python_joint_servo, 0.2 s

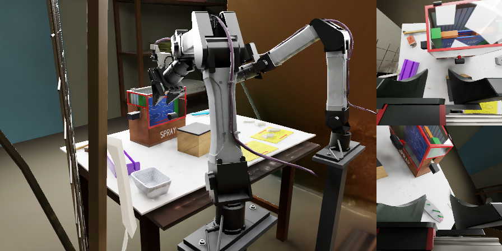R joints 7 98 62 11 -30 -49, 481 -185 170, 72 59 -36, 68 -48 56, 68. L joints -31 107 92 -29 -25 -17, 456 112 183, 78 3 -63, -1 -100 -7, 57. Camera -345 777 427, 68 -67 -31, -71 -71 -1
right.servo_j([0.128, 1.704, 1.084, 0.195, -0.520, -0.862])
right.gripper.move(0.068)
left.servo_j([-0.536, 1.871, 1.614, -0.511, -0.440, -0.305])
left.gripper.move(0.057)

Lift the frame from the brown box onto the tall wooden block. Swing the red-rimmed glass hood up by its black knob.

right.servo_j([0.147, 1.847, 0.983, 0.570, -0.666, -1.180])
right.gripper.move(0.065)
left.servo_j([-0.680, 1.961, 1.554, -0.332, -0.592, -0.447])
left.gripper.move(0.056)
